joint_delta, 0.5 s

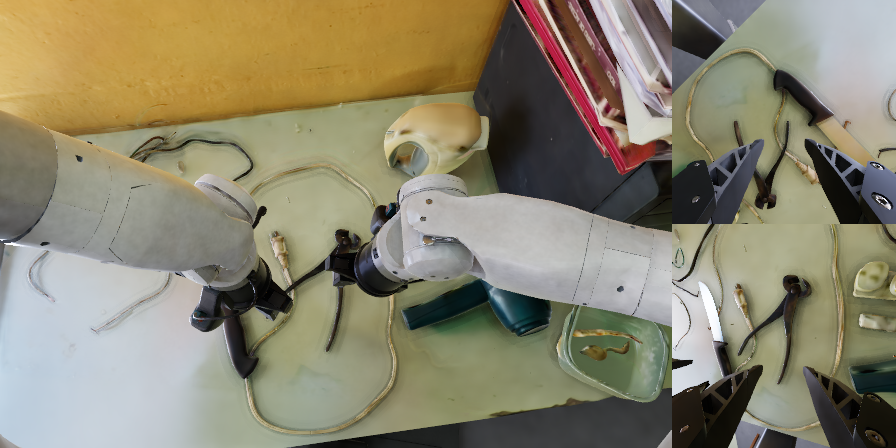R joints 4 -45 -22 -116 164 20 -51, 311 -30 101, -1 34 -94, 7 -94 -34, 51. L joints 130 79 -109 -125 17 -23 -11, 277 112 110, -5 -5 -100, 41 91 -7, 51. Camera 112 -20 799, 40 4 -91, 9 -100 0

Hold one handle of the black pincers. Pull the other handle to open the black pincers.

R505524540484527518463530 L454491495491488463503532
